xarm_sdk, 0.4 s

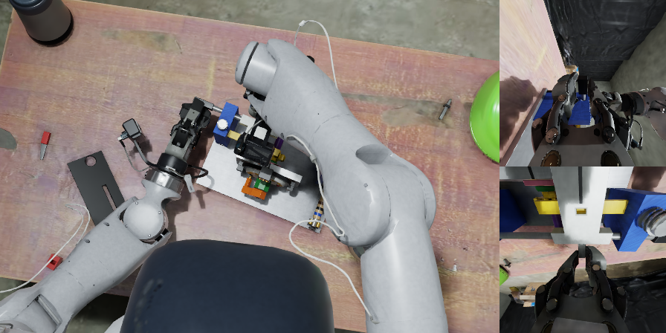R 483 -5 111, 0 0 -100, 24 97 0, 12. L 469 132 106, 97 -24 -2, 1 -1 100, 17. Camera 181 -15 1303, 15 2 -99, 15 -99 0
right.set_servo_cartesian([483.4, -4.7, 111.1, -179.9, 0.2, 166.2])
right.set_gripper_position(85)
left.set_servo_cartesian([468.8, 132.0, 106.2, 90.9, -0.3, 76.1])
left.set_gripper_position(117)

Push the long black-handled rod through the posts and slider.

right.set_servo_cartesian([483.3, -4.8, 111.1, -179.9, 0.2, 166.2])
right.set_gripper_position(0)
left.set_servo_cartesian([466.4, 121.4, 106.4, 93.5, 0.1, 76.3])
left.set_gripper_position(0)
